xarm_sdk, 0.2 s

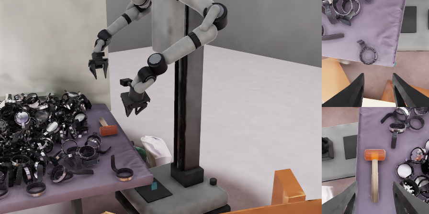R 264 -297 290, 10 60 -79, 99 -17 0, 47. L 357 269 287, -1 -43 -90, -100 0 1, 36. Base. Camera 968 1544 827, -47 -81 -34, -86 50 0
right.set_servo_cartesian([263.7, -296.6, 290.3, -179.7, -37.6, 79.9])
right.set_gripper_position(446)
left.set_servo_cartesian([357.2, 268.9, 287.0, 179.6, -25.3, -89.9])
left.set_gripper_position(340)
base.move(0.0, 0.0, 0.0)

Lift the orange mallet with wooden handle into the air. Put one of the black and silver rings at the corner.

right.set_servo_cartesian([255.8, -295.7, 275.0, -178.6, -37.4, 79.6])
right.set_gripper_position(456)
left.set_servo_cartesian([356.5, 272.8, 275.8, 179.5, -24.8, -90.1])
base.move(-0.2, 0.0, 0.0)
